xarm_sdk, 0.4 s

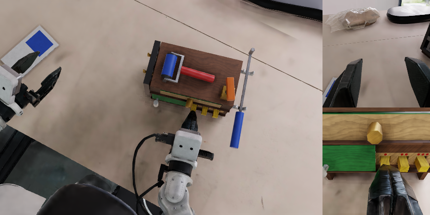R 293 -16 55, 93 26 -25, 27 -96 0, 0. L 225 277 140, 97 -10 -21, -11 -99 0, 50. Camera 146 -27 832, 17 10 -98, 50 -87 0
right.set_servo_cartesian([292.9, -16.2, 54.8, 178.9, -75.4, 17.0])
right.set_gripper_position(0)
left.set_servo_cartesian([225.5, 277.0, 140.2, 179.5, -78.1, -5.6])
left.set_gripper_position(515)

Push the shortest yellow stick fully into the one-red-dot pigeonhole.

right.set_servo_cartesian([269.5, -25.3, 61.1, 179.3, -75.9, 16.6])
right.set_gripper_position(208)
left.set_servo_cartesian([225.6, 276.8, 140.4, 179.4, -78.1, -5.4])
left.set_gripper_position(522)
